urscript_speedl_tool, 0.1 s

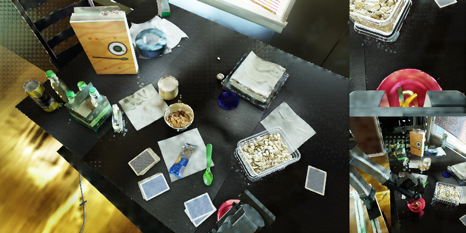R 169 757 56, 47 77 43, 67 0 -74, 13. Camera 805, -1 87 49, 100 1 0

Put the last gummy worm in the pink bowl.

speedl(in_tool([-0.001, -0.001, -0.005, 0.00, 0.00, 0.00]), a=5)
rq_move(211)
